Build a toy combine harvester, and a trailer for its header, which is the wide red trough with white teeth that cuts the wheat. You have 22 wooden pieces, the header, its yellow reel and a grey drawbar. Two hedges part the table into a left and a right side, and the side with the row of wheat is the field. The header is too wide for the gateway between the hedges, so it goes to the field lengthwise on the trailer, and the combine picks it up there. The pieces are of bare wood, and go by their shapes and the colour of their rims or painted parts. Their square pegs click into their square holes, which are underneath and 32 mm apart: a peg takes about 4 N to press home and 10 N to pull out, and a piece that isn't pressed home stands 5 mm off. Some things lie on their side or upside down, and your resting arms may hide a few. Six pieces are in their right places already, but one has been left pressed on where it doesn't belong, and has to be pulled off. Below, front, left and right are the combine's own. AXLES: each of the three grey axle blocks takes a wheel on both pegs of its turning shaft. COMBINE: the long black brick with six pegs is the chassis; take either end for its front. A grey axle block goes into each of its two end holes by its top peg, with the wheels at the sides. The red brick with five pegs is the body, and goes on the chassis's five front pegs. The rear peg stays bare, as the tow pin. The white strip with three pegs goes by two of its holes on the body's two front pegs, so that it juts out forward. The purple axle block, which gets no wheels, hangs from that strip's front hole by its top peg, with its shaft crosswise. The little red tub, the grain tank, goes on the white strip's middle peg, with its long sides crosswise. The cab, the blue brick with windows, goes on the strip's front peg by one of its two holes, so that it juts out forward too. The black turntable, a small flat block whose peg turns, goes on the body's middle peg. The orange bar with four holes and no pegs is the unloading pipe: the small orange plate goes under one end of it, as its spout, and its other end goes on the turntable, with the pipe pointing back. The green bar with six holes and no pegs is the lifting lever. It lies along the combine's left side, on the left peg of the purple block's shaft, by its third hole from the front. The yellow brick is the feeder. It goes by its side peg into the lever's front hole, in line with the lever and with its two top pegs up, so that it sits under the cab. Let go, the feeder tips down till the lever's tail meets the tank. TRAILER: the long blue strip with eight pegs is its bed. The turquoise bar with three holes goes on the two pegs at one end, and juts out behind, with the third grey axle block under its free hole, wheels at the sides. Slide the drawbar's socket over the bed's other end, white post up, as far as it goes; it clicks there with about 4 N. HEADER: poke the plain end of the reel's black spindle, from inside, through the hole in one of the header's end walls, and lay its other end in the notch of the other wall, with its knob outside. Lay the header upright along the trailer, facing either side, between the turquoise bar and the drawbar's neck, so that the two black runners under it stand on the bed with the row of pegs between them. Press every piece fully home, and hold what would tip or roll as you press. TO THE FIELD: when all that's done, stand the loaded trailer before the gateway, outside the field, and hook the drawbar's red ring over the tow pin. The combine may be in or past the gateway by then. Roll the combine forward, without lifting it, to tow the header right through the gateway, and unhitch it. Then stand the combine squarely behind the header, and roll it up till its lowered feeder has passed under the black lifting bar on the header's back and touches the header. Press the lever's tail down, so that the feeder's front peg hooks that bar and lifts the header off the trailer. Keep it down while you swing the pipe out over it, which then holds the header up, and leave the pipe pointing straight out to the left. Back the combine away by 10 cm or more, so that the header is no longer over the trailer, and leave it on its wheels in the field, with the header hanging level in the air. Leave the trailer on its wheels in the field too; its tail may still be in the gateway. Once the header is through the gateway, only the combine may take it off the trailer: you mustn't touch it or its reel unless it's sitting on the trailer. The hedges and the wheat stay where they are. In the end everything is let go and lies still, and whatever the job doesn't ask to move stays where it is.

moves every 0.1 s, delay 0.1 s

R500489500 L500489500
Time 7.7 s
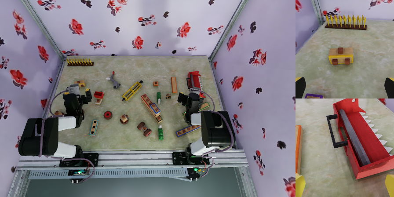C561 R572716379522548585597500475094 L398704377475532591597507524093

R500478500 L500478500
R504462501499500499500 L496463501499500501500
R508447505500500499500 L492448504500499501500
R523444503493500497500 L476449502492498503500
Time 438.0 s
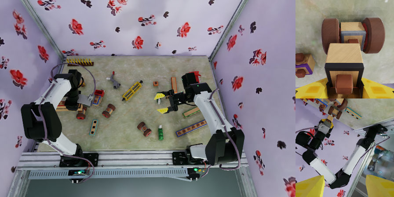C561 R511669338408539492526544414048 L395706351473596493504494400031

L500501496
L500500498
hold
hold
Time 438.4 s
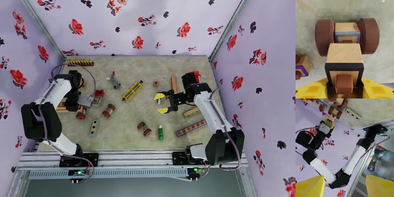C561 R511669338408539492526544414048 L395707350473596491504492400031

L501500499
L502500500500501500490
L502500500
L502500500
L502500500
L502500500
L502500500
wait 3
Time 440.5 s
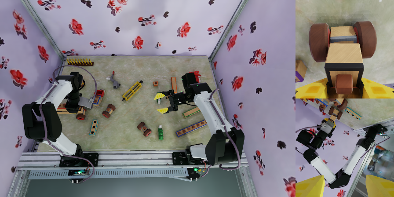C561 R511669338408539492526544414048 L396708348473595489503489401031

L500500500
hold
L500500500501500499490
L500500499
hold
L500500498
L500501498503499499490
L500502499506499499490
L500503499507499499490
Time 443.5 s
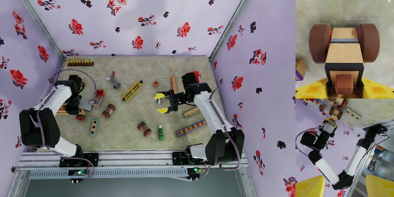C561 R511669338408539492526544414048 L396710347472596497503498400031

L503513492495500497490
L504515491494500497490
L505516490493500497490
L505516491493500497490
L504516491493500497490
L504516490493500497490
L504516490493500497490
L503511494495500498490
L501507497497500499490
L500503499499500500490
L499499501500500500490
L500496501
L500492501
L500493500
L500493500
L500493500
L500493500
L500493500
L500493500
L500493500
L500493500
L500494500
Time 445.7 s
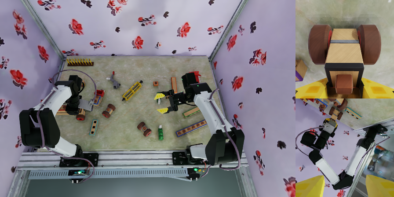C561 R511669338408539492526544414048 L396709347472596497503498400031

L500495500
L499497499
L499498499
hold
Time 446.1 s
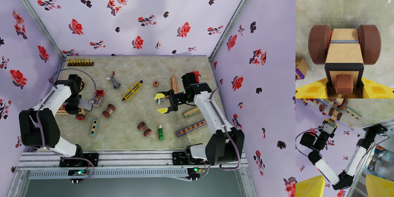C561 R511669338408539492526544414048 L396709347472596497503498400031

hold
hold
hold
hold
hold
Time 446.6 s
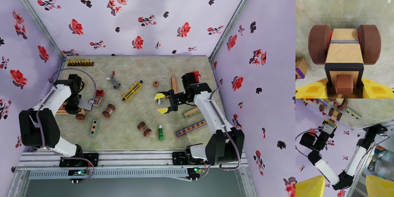C561 R511669338408539492526544414048 L396708347472596497503498400031

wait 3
L499502500501500498490
L499503500501500495490
L498505500502500491490
L499507501502501489490
L500508502503502487490
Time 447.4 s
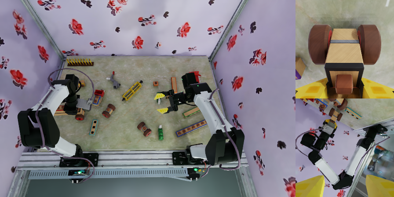C561 R511669338408539492526544414048 L395709346477597496505497400031

L501508503504502487490
L502509503505503487490
L503509503505503488490
L505508503504503491490
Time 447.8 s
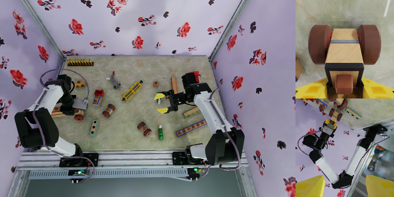C561 R511669338408539492526544414048 L392710346489599497506498400031

L506507502503503494490
L507507502503502496490
L505506501502502497490
L504506501502501498490
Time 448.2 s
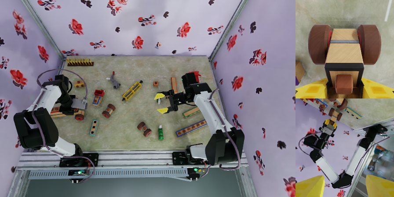C561 R511669338408539492526544414048 L393710347493600499504499400031

L504506500
L504506500
L504506500
L504506500
L504506500
L503505500
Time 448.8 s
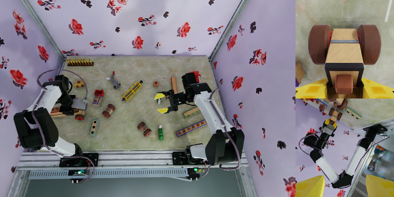C561 R511669338408539492526544414048 L393711346494600499504499400031

L502502502
L501501502
hold
hold
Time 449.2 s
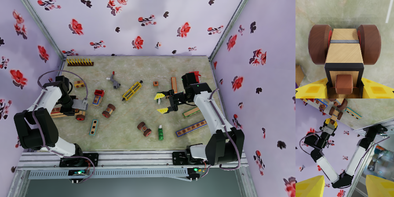C561 R511669338408539492526544414048 L393712347494600500504500400031

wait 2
L505500500500501502490
L510499501500501503490
L514499500500500504490
L516499500500499504490
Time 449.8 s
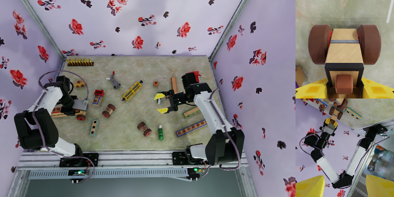C561 R511669338408539492526544414048 L396712347494600500501501400031

L510499499500497504490
L507499499500496504490
L505499499500496504490
L506499499499497503490
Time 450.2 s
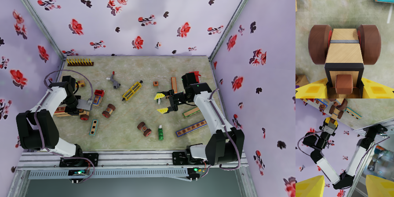C561 R511669338408539492526544414048 L400712347493600501501501400031

L506499499499497503490
L506500499499497500490
L507501499499497498490
L506501499499497498490
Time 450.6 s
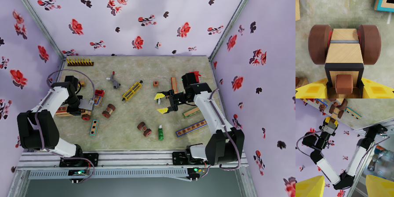C561 R511669338408539492526544414048 L402712347493600501501501400032

L505501499
L504500499
L503501499
L503501499
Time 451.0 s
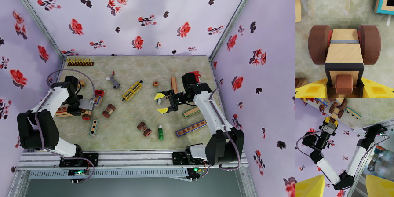C561 R511669338408539492526544414048 L403712347494600501502501400032

L503500499
L503500499
L503501499
L503500499
L503500499
L503501499
L503501499
L503501499
L503500499
L501500500500499500490
L500500500
L499500500500500500518
L499500500500500500518
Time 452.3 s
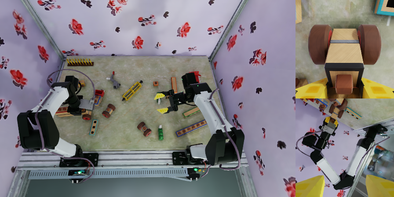C561 R511669338408539492526544414048 L403712347494600501502501400032

L500500500500500500516
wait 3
L506495500
L512490500
L516480500500499500500
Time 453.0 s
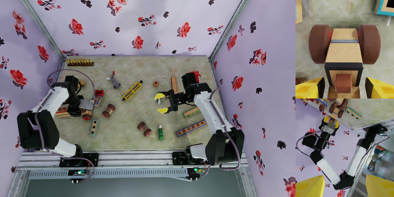C561 R511669338408539492526544414048 L404711347494600502502502400048

L518471499500496500500
L509466499500488500500
L501466496499480500500
L494473493497475499500
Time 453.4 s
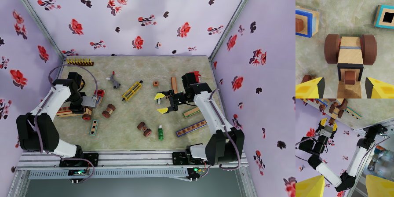C561 R511669338408539492526544414048 L408704349495600505505505400048

L492479491497472499500
L491484491497471499510
L490485492498470499510
L490486495499470499505
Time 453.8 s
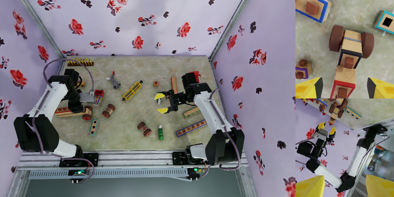C561 R511669338408539492526544414048 L407699348494600503528505404055

L490487496499469499500
L490488496499469499500
L491489497499469499500
L491490497500470499500
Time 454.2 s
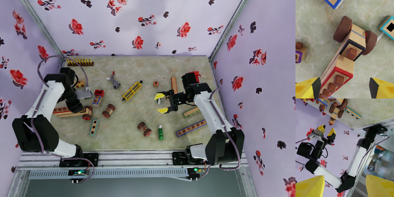C561 R511669338408539492526544414048 L404696348494600502556505417057

L491491498500470499500
L490492498500469499500
L490492499500469498500
L490493499500469498500
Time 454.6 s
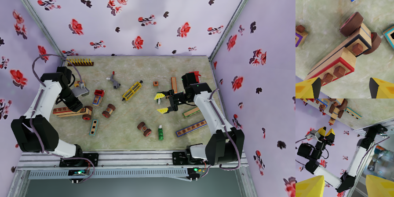C561 R511669338408539492526544414048 L401694347494600502574506433057

L491494499499469498500
L492495499499470498500
L492495499499470498500
L491497499499469498500
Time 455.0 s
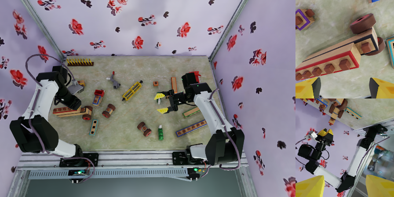C561 R511669338408539492526544414048 L398693347494600502591506459057

L491497500499469498500
L493498500499477498500
L496499501498485499500
L498500501498492499500
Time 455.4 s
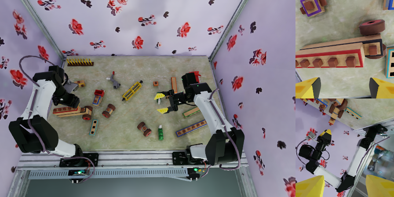C561 R511669338408539492526544414048 L396692347494600502598506480057

L499500501498495499500
L499500501498496499500
L499500501498497499500
L499500501498497499500
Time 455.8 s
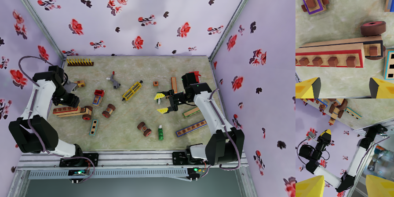C561 R511669338408539492526544414048 L396692347494600502598506482057

L499500501498497499500
L499500501498497499500
L499500501498497499500
L499500501498498499500
L499500501498498499500
L499500501498498499500
L496500501498490499500
L493499501498482498500
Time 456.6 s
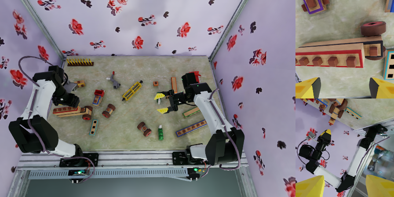C561 R511669338408539492526544414048 L396692347494600502598506483057

L491499501498475498500
L489500501499472498500
L490502501498471498500
L490503501498470498500
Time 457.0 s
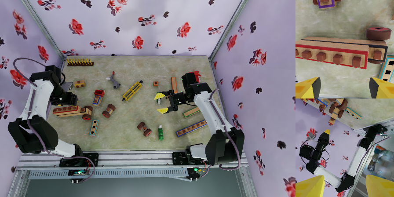C561 R511669338408539492526544414048 L394691347494600502600506503057

L490503501498470498500
L490503502498469498500
L490503502499469498500
L489503503499469498500
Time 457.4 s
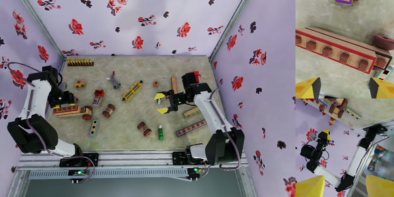C561 R511669338408539492526544414048 L391692347495600501594504533057

L489503503499470498500
L489504503499470498500
L488505504499470498500
L488505504499469498500
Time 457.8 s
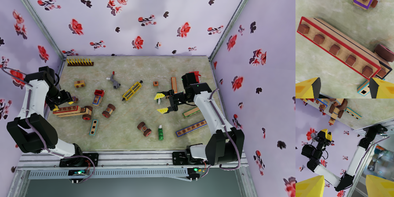C561 R511669338408539492526544414048 L389692346496600501584503555057

L487506505499469499500
L487506505500469499500
L487506506500469499500
L486507507500469499500
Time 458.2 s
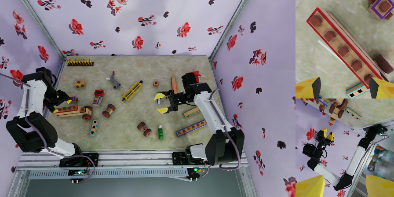C561 R511669338408539492526544414048 L386693346497600499565503576057

L486509507500469499500
L486510507501470500500
L486512507501470500500
L486514506500470499500
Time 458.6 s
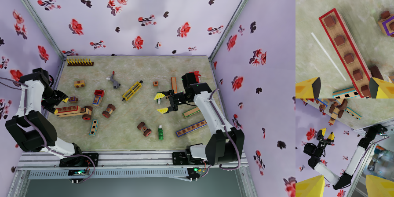C561 R511669338408539492526544414048 L383694346497600500542501591057

L486520504499469499500
L486524502498470498500
L490521501498477498500
L492520502498483499500
